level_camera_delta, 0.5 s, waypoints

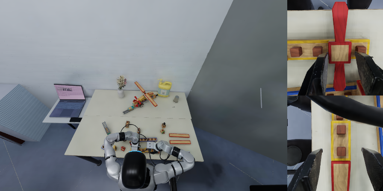R 55 991 245, -50 87 3, 5 -1 100, 51. L -77 1023 255, -3 97 -25, -100 -1 5, 36. Camera 1066, 0 76 65, 100 1 0

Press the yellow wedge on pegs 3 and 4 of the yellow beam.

R500500500500500500501 L468466502491471492516
